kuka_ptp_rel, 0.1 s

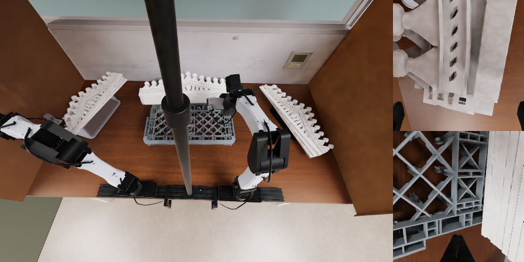R joints 11 93 77 -44 -3 -84, 398 -159 190, 48 16 -86, 86 8 50, 0. L joints 71 109 94 -62 12 78, 175 622 159, 27 13 -95, -15 -97 -17, 93. Camera -145 -47 863, 50 2 -86, 5 -100 0

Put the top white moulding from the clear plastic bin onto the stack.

L: PTP_REL {A1 0.00, A2 -0.01, A3 0.11, A4 -0.08, A5 -0.01, A6 0.00}
L: GRIP(93.8)
